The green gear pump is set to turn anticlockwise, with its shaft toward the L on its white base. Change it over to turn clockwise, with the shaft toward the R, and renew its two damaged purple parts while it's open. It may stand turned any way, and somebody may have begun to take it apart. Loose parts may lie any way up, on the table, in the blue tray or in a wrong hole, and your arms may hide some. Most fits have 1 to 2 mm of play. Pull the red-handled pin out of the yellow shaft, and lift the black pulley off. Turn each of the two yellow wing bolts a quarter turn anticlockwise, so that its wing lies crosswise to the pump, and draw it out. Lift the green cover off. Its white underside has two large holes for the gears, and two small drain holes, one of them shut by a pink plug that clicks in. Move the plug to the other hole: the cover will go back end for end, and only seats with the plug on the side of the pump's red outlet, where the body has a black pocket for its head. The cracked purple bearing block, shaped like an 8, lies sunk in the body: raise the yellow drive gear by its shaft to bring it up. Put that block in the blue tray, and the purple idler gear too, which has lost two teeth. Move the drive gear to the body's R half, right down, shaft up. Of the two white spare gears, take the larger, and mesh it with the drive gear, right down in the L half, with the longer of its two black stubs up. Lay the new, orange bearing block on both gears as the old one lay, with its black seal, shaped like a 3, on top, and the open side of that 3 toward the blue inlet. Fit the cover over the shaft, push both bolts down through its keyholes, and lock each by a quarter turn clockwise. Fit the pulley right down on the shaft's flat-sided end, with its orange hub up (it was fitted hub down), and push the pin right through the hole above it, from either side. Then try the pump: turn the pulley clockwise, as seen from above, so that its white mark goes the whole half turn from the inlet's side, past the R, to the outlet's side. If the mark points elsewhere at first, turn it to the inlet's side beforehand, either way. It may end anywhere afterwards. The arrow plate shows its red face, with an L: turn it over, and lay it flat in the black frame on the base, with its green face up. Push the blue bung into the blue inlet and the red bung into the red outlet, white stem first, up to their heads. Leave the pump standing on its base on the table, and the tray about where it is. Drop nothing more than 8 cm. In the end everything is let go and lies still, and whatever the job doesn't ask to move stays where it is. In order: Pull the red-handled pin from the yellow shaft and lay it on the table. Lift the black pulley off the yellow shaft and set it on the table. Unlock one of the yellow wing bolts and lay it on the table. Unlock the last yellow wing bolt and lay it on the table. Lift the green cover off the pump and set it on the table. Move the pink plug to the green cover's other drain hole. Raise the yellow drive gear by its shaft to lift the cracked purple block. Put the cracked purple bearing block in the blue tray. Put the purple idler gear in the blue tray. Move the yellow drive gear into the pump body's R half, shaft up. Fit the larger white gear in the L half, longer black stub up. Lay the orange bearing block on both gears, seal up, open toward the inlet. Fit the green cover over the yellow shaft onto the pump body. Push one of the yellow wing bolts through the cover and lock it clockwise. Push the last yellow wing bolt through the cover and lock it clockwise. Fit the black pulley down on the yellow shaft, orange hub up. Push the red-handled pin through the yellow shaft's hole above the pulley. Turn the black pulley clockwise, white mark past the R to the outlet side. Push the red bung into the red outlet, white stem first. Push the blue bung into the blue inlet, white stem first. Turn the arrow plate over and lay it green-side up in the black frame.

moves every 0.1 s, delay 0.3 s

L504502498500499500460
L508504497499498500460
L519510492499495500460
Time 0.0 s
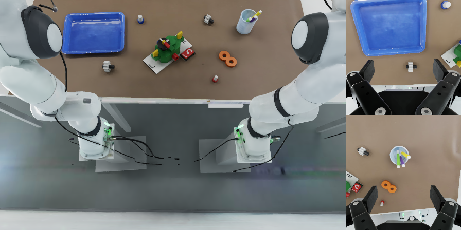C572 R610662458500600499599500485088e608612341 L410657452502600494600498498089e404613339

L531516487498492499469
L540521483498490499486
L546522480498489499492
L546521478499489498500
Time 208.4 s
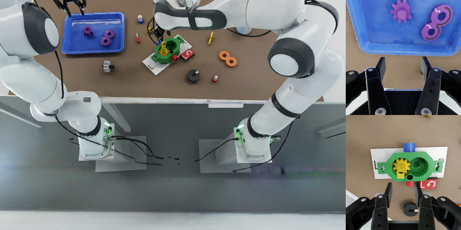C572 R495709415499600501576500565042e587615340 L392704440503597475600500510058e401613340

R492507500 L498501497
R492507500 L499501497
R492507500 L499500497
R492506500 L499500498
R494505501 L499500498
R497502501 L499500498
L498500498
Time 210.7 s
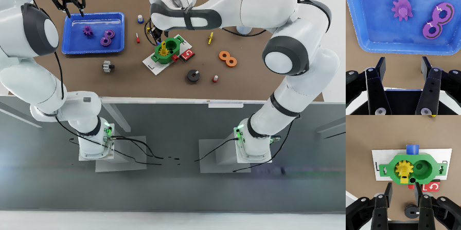C572 R493712415500600499575500566042e584616342 L391704439503597475599500510058e401613339

R501522500
R500520500
R500518500
R500515500
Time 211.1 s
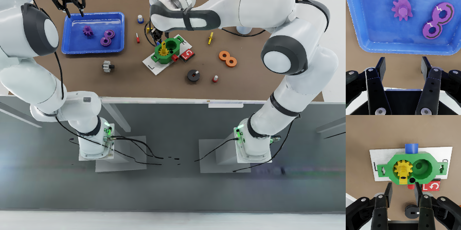C572 R493714415501600499577500564042e583617343 L391704439503597475599500510058e401613339

R500514500
R500512500
R500512500
R500513500
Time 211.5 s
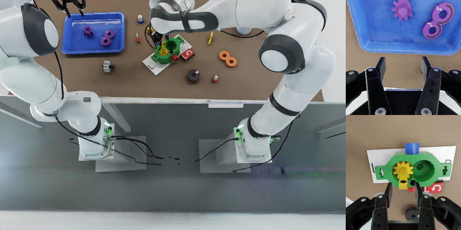C572 R493719415502600498577500564042e582618344 L391704439503597475599500510058e401613339

R500511501
R500509501
R500507501
R500505501
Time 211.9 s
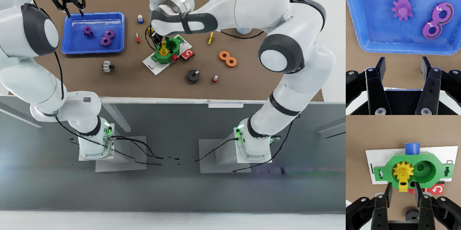C572 R493721415502600498577500564042e582618344 L391704439503597475599500510058e401613339

R499505500
R500504500
R500503500
R501503500
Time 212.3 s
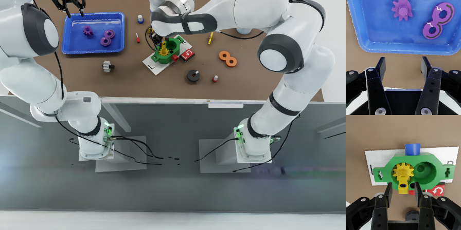C572 R493722415501600499577500564042e582618345 L391704439503597475599500510058e401613339

R501503500
R501503500
R501503500
R501503500
R501502499
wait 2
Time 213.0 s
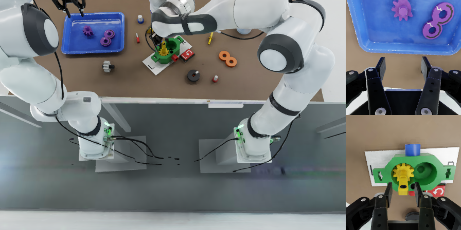C572 R493722416501600499577500564042e582618345 L391704439503597475599500510058e401613339

R501498499
R501498499
R501498499500500500460
R501498499500500500460
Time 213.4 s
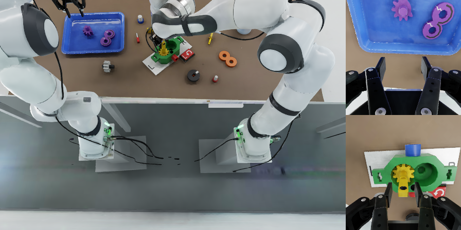C572 R493723415500600499577500564042e582618345 L391704439503597475599500510058e401613339

R501498499500500500460
R501498499500500500474
R501498499500500500482
R501498499500500500482
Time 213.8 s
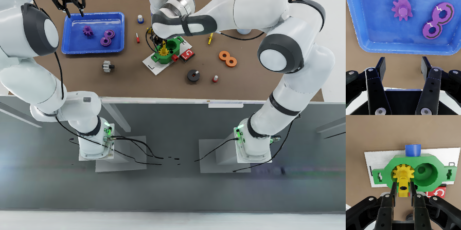C572 R493723415500600499577500564017e582618345 L391704439503597475599500510058e401613339

R501498499500500500482
R501498499
R501498499
R501498499
R501498500
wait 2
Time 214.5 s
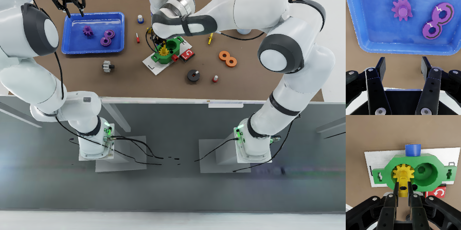C572 R493723415500600499577500564018e582618344 L391704439503597475599500510058e401613339

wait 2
R501498500
R501496500
R500492500
R501489500
R501480500
R501471500499502500490
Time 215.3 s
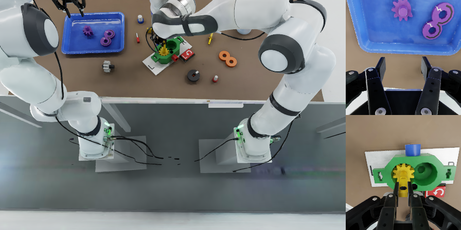C572 R493722415500600500577500564018e583617344 L391704439503597475599500510058e401613339

R502467502499509499490
R503467504499515499490
R504472505498521499490
R505476507498524500490
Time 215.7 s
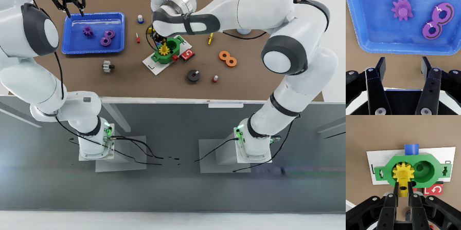C572 R494718415500600501578500563018e584617343 L391704439503597475599500510058e401613339

R504480508498525500490
R503482507498526500490
R502483506498526500490
R501484505497526500490
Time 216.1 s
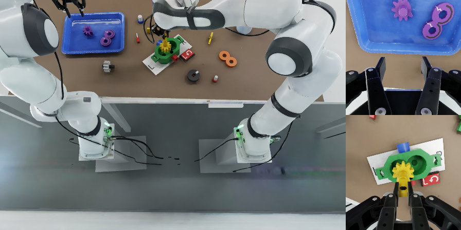C572 R496709417500600502591499542018e586615340 L391704439503597475599500510058e401613339

R501485505497526501490
R501486505497526501490
R501487505498527501490
R501488504497527501490
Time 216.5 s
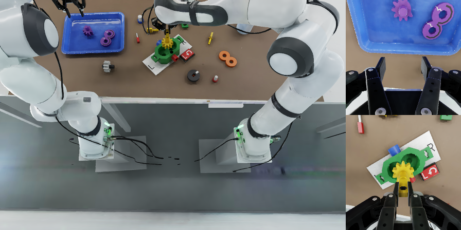C572 R499705419501600502599499516018e587615340 L391704439503597475599500510058e401613339

R501489504497527501490
R501489504497526501490
R501491504497526501490
R501492504497526501490
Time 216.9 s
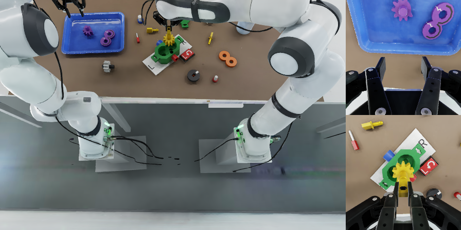C572 R500702421501600502600499491018e588615340 L391704439503597475599500510058e401613339

R501495503497526501490
R500497503497525501490
R498504501497517501490
R497508500497511501490
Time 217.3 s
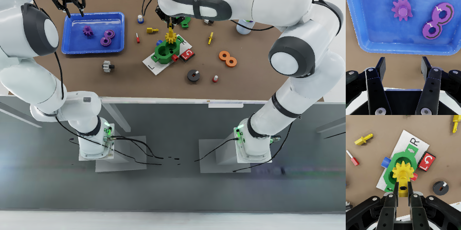C572 R503700423501600502592500460018e588614340 L391704439503597475599500510058e401613339

R495512499497506501490
R495514498497503501490
R493514499497502502490
R492514501498501502490
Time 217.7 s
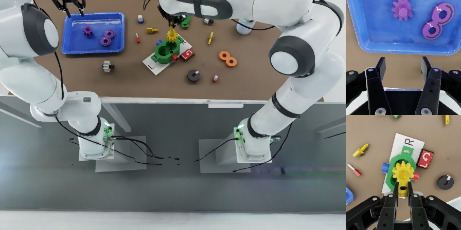C572 R504701423502600502585500447018e588614340 L391704439503597475599500510058e401613339

R491515502498501503490
R490515502498501503490
R490513502498501503490
R490510502498501502490
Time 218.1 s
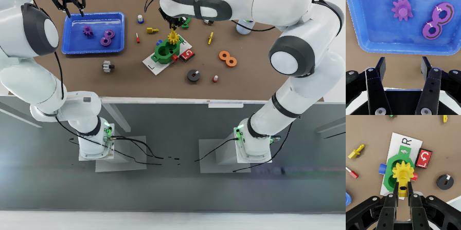C572 R505703423502600501584499446018e588614340 L391704439503597475599500510058e401613339

R489507502498501502490
R489506502498500502490
R489506502498500502490
R489506502498500502490
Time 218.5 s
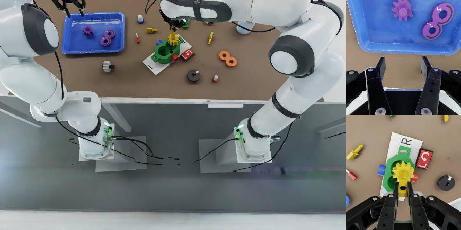C572 R505705423502600501584499446018e588615340 L391704439503597475599500510058e401613339

R489506502498500502490
R489506502498500502490
R489506502498500502490
R489505502498500503490
R491503502
R494500503
R496497503
R497496502
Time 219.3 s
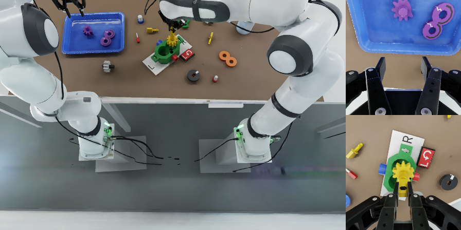C572 R504707422501600500584499445018e588615341 L391704439503597475599500510058e401613339

R497496502
R497497502
R497497502
R498497502
R498497502
R498497502
R498497502
R498497502
R498498502
R499499501
R499500501
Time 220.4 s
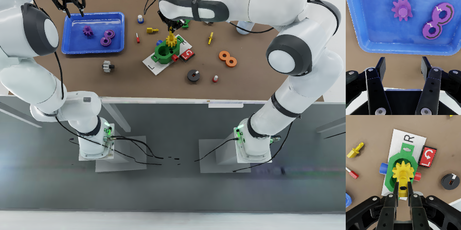C572 R503707423500600500583500445018e587615341 L391704439503597475599500510058e401613339

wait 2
R500504500
R501508500498499499490
R501507500
R501508500
R501508500
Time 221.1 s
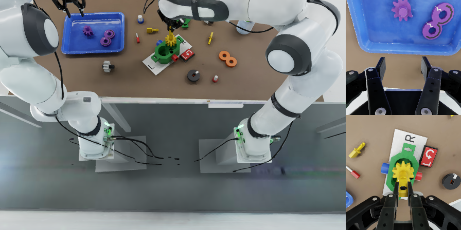C572 R503707423500600500583500445018e587615342 L391704439503597475599500510058e401613339

R501509500
R500508500
R500508500
R501509500
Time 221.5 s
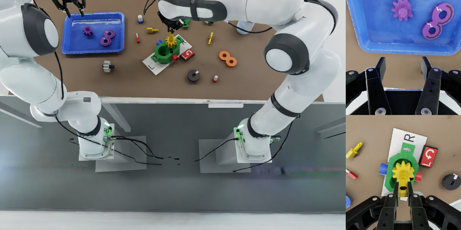C572 R503710423501600498583498445018e586616343 L391704439503597475599500510058e401613339

R501507499
R502505499
R502503499
R502502498
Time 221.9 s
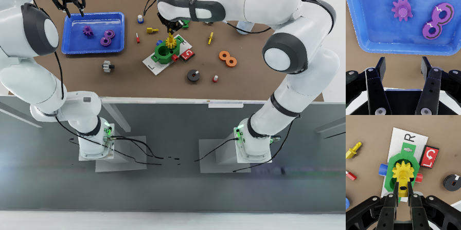C572 R502712423501600498583498445018e585616343 L391704439503597475599500510058e401613339

R502502498
R502502498
R502502498
R502502498
R503502498
R503501498
R503500498
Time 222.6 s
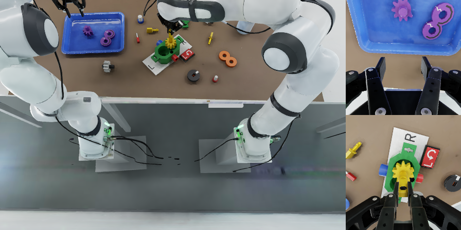C572 R502712424501600498583498445018e585616344 L391704439503597475599500510058e401613339

R502499498
R502499499
R502499498
R502499498
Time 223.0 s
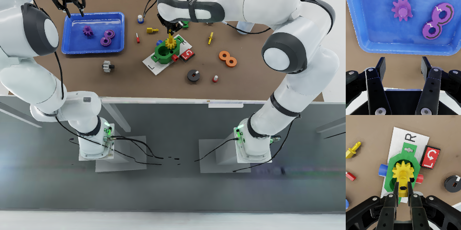C572 R502713423501600498584498445018e585616344 L391704439503597475599500510058e401613339

R502499498
R502499498
R502499498
R502499498
R503499498
R504498498
R504498498
R504497498
R503497499
R502497499
R502497499
R502497499
R502497499
R502497499
R502497499
R502498499
R502499500
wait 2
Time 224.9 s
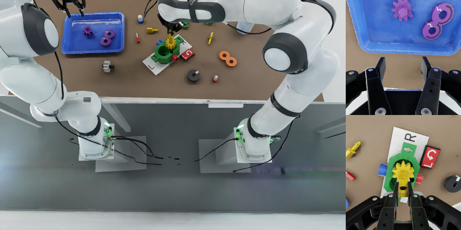C572 R503713423500600498584499445018e586616343 L391704439503597475599500510058e401613339

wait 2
R501502501
R500502501
R500504500
R499504501
R499506501
R498507501
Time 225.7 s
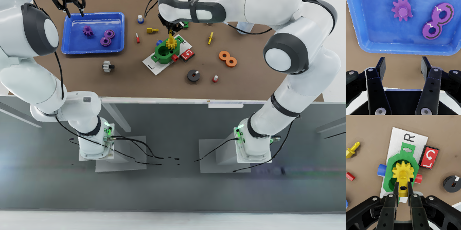C572 R503713423501600498584499445018e586616343 L391704439503597475599500510058e401613339

R498506501
R498504502
R498503502
R498503502
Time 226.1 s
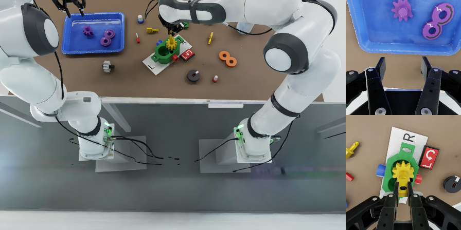C572 R504714423501600498584499445018e586616343 L391704439503597475599500510058e401613339

R498503502
R498503502
R498503502
R498503502
R498503502
R498503502
R498503501
R498503501
R498503501
R499502501
R500501500
R500502500
R500503500
R500503500
R500503500
R500503500
R500503500
R500503500
R500503500
R500503500
R500503500
R500503500
R500503500
R500503499
R500503499
R500503499
R500502500
R500501500
R500502500
R500503500
R500503500
R500503500
R500503500
R500503500
R500503500
R500503500
R500503500
R500503500
R500503500
R500503500
R500503499
R500503500
R500503500
R500502499
R501501499
R501502499
R501503499
R501503499
R501503499
R501503499
R501503499
R501503499
R501503499
R501503499
R501503499
R501503499
R501503499
R501503499
R501503499
R501503499
R501502499
R501501500
R500502500
R500503500
R500503500
R500503500
R500503500
R500503500
R500503500
R500503500
R501503500
R500503500
R501503500
R501503500
R501503500
R501503500
R501503500
R500507500
R500511500
R500516500
R501520500
R501523499
R503524498
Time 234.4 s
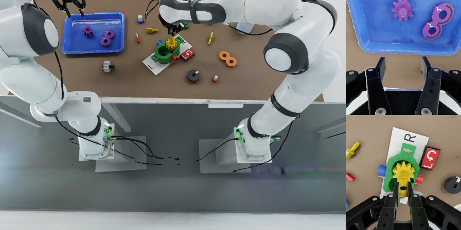C572 R503714423500600499584500445018e586616343 L391704439503597475599500510058e401613339

R503527498
R503530498
R503532497
R503534497
R504535497
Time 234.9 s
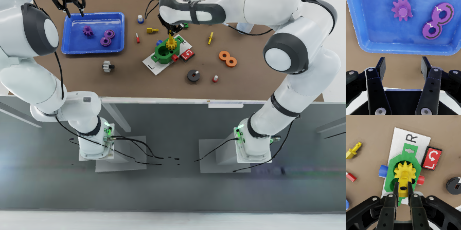C572 R503714424499600500584501445018e586616343 L391704439503597475599500510058e401613339

R504535496
R505535496498500498490
R505535496498499497490
R505534495498499497490
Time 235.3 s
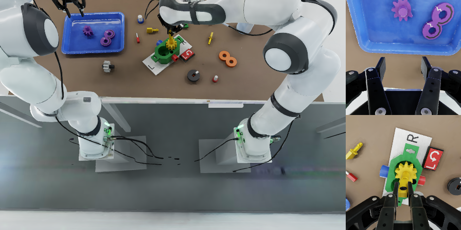C572 R502714424498600500584502445019e586616343 L391704439503597475599500510058e401613339

R505534495497499497490
R506534495497499497490
R506534495497499497490
R506534495497500497490
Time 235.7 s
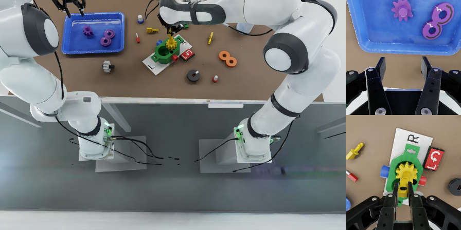C572 R502715424498600501584502445019e586616343 L391704439503597475599500510058e401613339

R506534495497500497490
R506534495497500497490
R506534495497500497490
R506534495497500497490
R506534495497500497490
R500500500500500500490
hold
R500495500
R500495500
R500495500
R500495500500500500482
R499492500500500500482
R499490500500500500482
R498490500
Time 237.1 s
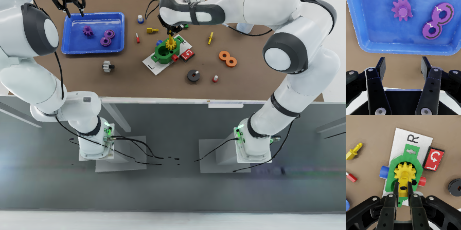C572 R502716424498600500584502445018e586616343 L391704439503597475599500510058e401613339

R498490500
R498489500
R498489499
R498489500
R498489500
R498490500
R498490500
R499492500
R500494500
R500493500
R500493500
R500492500
R499491500
R499491500
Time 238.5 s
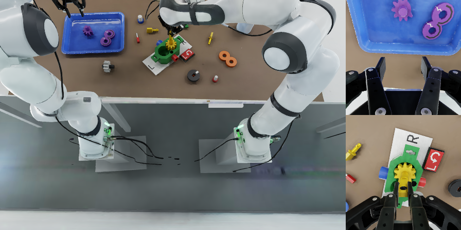C572 R503717425498600500584501445018e586616344 L391704439503597475599500510058e401613339

R499491500
R499491500
R499491500
R499491500
R500492500
R500492499
R501493499
R501493499
R501493499
R501493499
R501493499
R501493499
R500495499
R500498500
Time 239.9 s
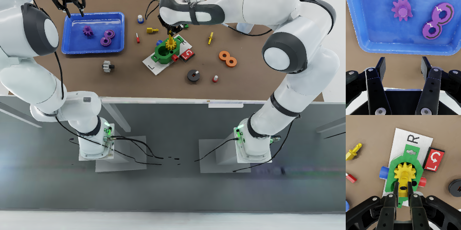C572 R502716425498600500584502445018e586616343 L391704439503597475599500510058e401613339

hold
hold
hold
hold
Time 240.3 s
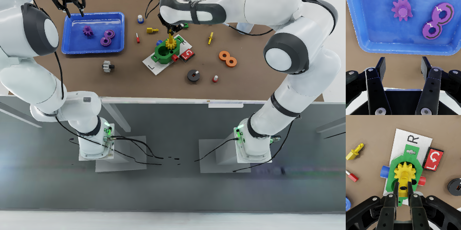C572 R503714425498600501584502445018e586616343 L391704439503597475599500510058e401613339

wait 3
R500502500
R501503499
R501503499
R500503500
R500503500
R500499500
R500495500
R500487500
R500480500
R500471499501500500490
R501464497502499501490
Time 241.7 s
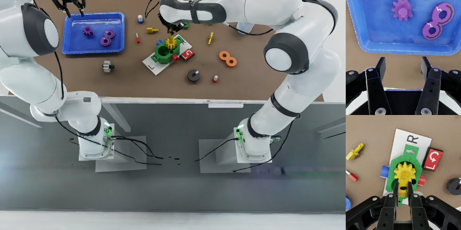C572 R503713425498600500584502445018e586616343 L391704439503597475599500510058e401613339

R502468495503499501490
R504475494504499501490
R505490494
R506502495
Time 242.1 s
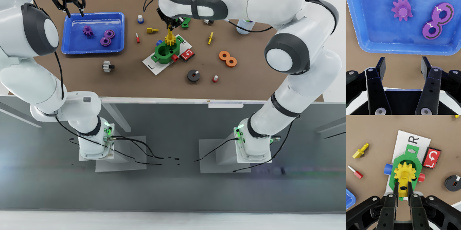C572 R501704425497600501584503446018e587615342 L391704439503597475599500510058e401613339

R507510496
R507514497
R506511498
R504511499
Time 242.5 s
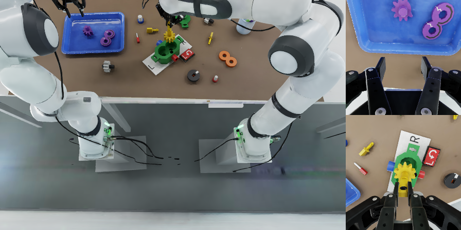C572 R501701424497600502584504446018e588615340 L391704439503597475599500510058e401613339

R503512501
R503512501
R503510501
R502508502
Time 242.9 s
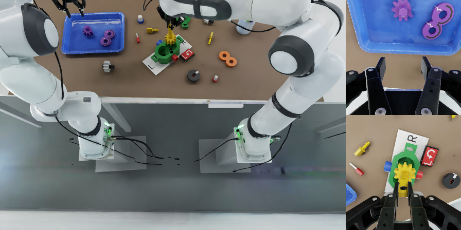C572 R502703423497600501584503446018e588615340 L391704439503597475599500510058e401613339

R502506502
R502505502
R502505502
R502505502
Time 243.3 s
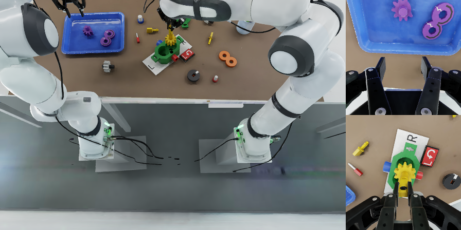C572 R502705423497600501584503446018e588615340 L391704439503597475599500510058e401613339

R502505502
R503505501
R503503501
R503500500
R503498500
R503497500
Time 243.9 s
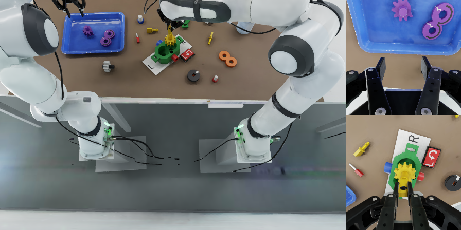C572 R502706424497600503584504446018e588615340 L391704439503597475599500510058e401613339

R503497500
R503497500
R503497500
R502497499
R502498499
R502499499
hold
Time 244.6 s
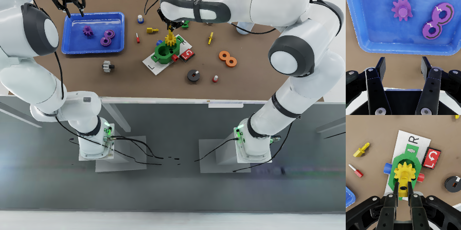C572 R502706424497600503585504447018e588614340 L391704439503597475599500510058e401613339

hold
hold
hold
hold
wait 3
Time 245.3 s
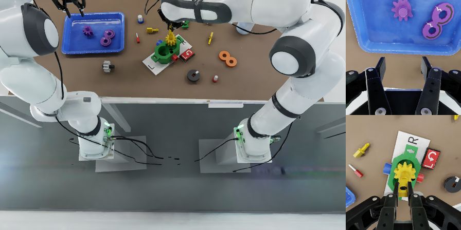C572 R503706424497600504585505447018e589614339 L391704439503597475599500510058e401613339

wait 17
R500505500
R499508500499501499490
R499511500
R499510500
R498511501
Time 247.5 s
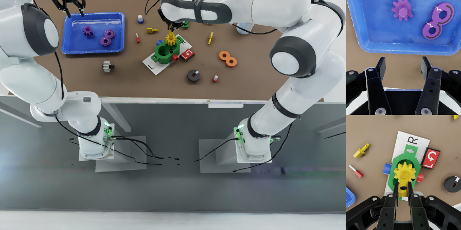C572 R503707423497600504584505446018e589614339 L391704439503597475599500510058e401613339

R497512502
R497513503
R497512503
R497510504
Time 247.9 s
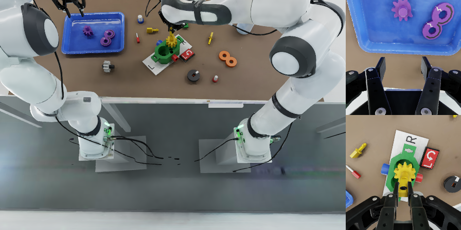C572 R503708423498600504584504446018e589614339 L391704439503597475599500510058e401613339

R497507504
R497505504
R496504504
R496504503
